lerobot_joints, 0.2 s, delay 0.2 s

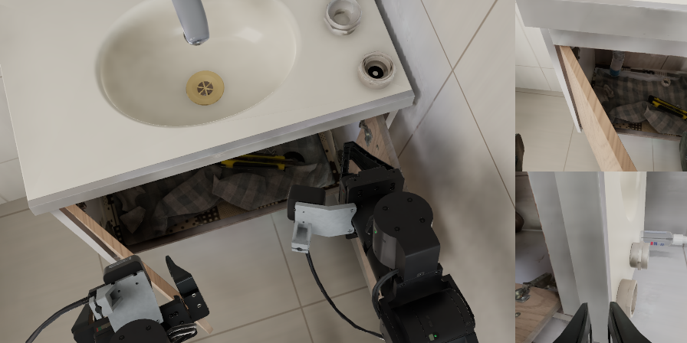R joints 7 50 71 -43 5 -86, 282 -122 485, 92 1 -38, 38 -2 92, 14. L joints 7 40 74 -66 -4 -4, 189 176 459, 83 17 -53, 21 -98 2, 98. Camera 43 52 1245, 31 -7 -95, -22 -98 0
{"right_j1.pos": 6.9, "right_j2.pos": 50.4, "right_j3.pos": 71.1, "right_j4.pos": -43.3, "right_j5.pos": 5.1, "right_j6.pos": -86.3, "right_grip.pos": 14, "left_j1.pos": 7.2, "left_j2.pos": 39.6, "left_j3.pos": 74.0, "left_j4.pos": -66.3, "left_j5.pos": -4.0, "left_j6.pos": -3.6, "left_grip.pos": 100}

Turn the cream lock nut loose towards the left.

{"right_j1.pos": 7.2, "right_j2.pos": 41.3, "right_j3.pos": 46.0, "right_j4.pos": -23.6, "right_j5.pos": -4.5, "right_j6.pos": -91.5, "right_grip.pos": 14, "left_j1.pos": 7.2, "left_j2.pos": 39.6, "left_j3.pos": 74.0, "left_j4.pos": -66.3, "left_j5.pos": -4.0, "left_j6.pos": -3.6, "left_grip.pos": 100}
